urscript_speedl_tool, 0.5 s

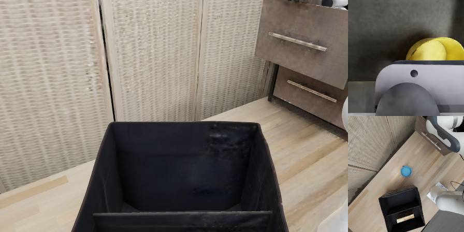R 449 268 854, 9 98 -16, 52 -18 -84, 2. Camera 566, 0 52 85, 100 0 0

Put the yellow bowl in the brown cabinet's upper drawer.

speedl(in_tool([0.000, -0.004, 0.022, 0.00, 0.00, 0.00]), a=5)
rq_move(255)
